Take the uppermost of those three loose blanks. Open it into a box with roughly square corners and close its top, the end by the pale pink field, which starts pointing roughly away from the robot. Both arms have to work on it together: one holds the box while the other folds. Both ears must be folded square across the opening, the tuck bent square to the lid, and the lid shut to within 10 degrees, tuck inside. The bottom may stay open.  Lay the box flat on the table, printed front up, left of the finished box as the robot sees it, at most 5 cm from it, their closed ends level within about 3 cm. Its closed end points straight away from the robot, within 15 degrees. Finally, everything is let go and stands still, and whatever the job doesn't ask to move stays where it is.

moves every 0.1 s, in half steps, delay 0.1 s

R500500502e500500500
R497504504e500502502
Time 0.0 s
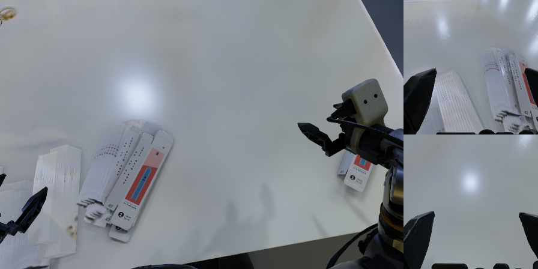C566 R554613315461562569587500549082e572609253 L421616282527530591596494473082e422625209

R493506509502498498500e497506504
R486508516506496499500e495510505
R481510522508494499500e493514509
R474512527510494499500e492516511
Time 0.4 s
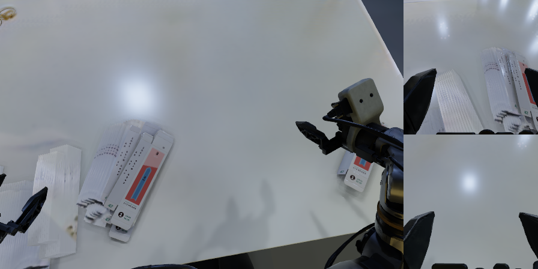C566 R553615317461560569587499549082e572610254 L421616282527530591596494473082e422625209

R469514532510494499500e490518513
R461514537512492502500e488520515
R454512540516492504500e486522516
R448510543517494506500e484524516
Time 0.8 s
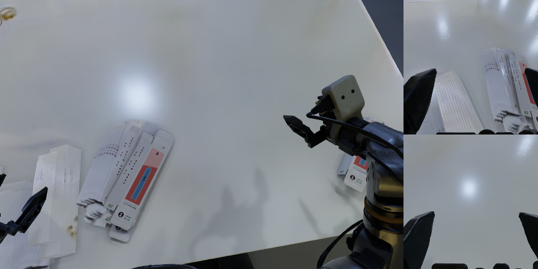C566 R547618324458555572585496552082e569613256 L421616282527530591596494473082e422625209

R439506544519494509500e481526518
R431500545520496513500e477526519
R425498544522498517500e475528519
R420492542521498523500e473526521
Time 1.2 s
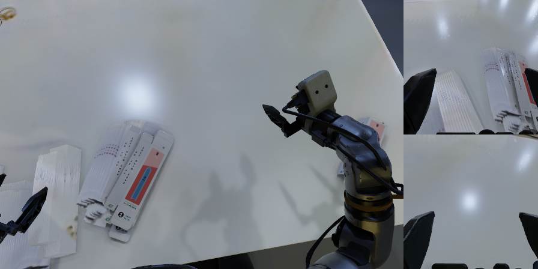C566 R536619331454544577585496553082e566618259 L421616282527530591596494473082e422625209

R416486539521500527500e471526522
R415482535518504531500e467526524
R411480530514506534500e465524523
R412480526511508538500e461522523
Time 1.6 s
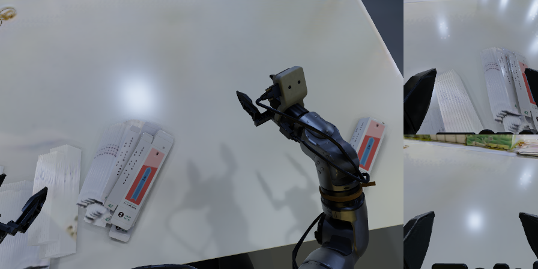C566 R522618338451528582586506550082e560623263 L421616282527530591596494473082e422625209

R414482521505512541500e459522523
R415484515498514542500e457520522
R418488509492514543500e455518522
R421496503486516543500e453516520
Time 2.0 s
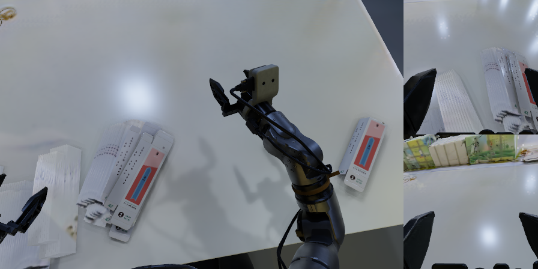C566 R509617342453517587587527541082e553627266 L421616282527530591596494473082e422625209

R422506497478516539500e451514518
R422514491473516537500e451510518
R424524484467514534500e451508516
R425534474461514531500e452508514
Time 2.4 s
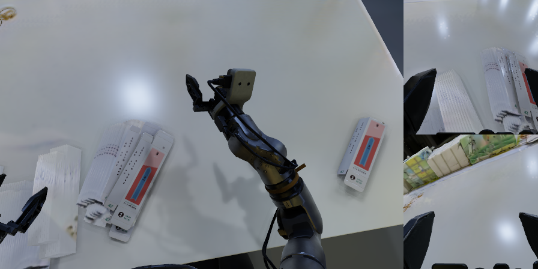C566 R497620341460522589582551525082e544629269 L421616282527530591596494473082e422625209

R424540463456512526500e450506511
R423546455453510520500e450504509
R426548448452506514500e452502510
R430550438452504510500e455500506
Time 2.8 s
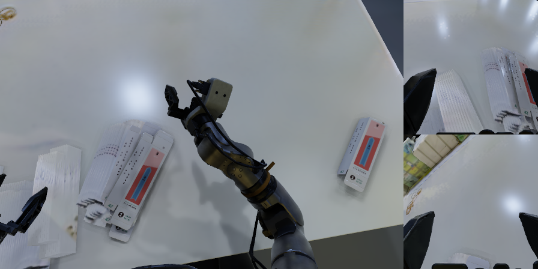C566 R485629334463542583576565502082e536631270 L421616282527530591596494473082e422625209

R434550433453502506500e459500505
R439548427453500502500e459498503
R445544426456498498500e461498503
R452540425460496495500e466498501
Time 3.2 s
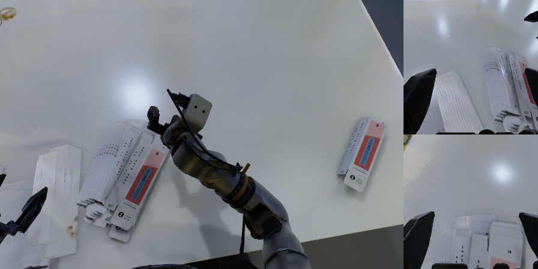C566 R476639323464564568575563480082e530631271 L421616282527530591596494473082e422625209

R459534428465496493500e469496502
R463526430469494492500e472496500
R468520439473494492500e474496500
R475514448478494495500e478496499
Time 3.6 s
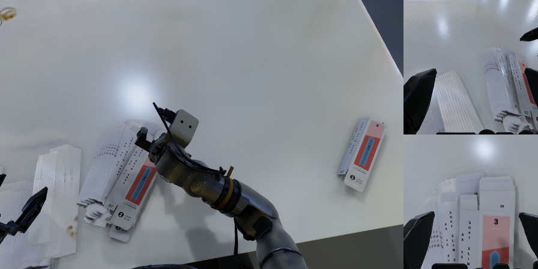C566 R471645312468578553578554469082e526631271 L421616282527530591596494473082e422625209

R481508461486496496500e486496500
R483502474492496499500e490498501
R484494484e492496501
R487490490
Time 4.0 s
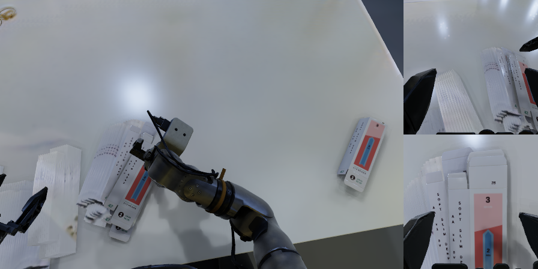C566 R470648307470583547580549464082e524630271 L421616282527530591596494473082e422625209

R489490492
R489490494504494501500
R489490494504494503500
R491492495
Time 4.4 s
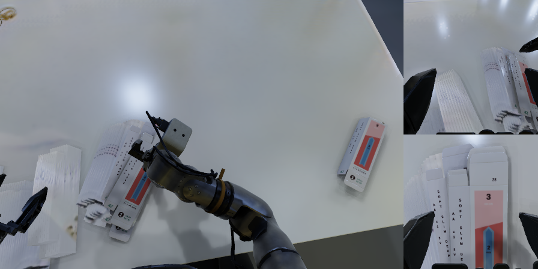C566 R470647307469583547580549466082e523630271 L421616282527530591596494473082e422625209

R492494497
R496498497
hold
hold
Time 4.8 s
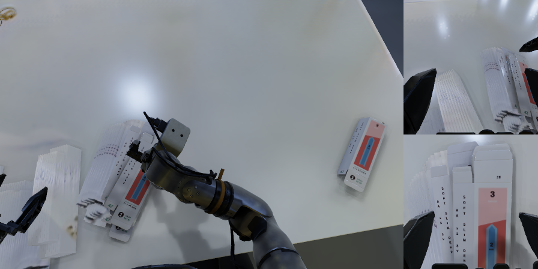C566 R469647306468582547580550467082e523630271 L421616282527530591596494473082e422625209

hold
R494512497501502492500
R491522495500504486500
R492528497501506480500
R498528498500506482500
R499526496500506486500
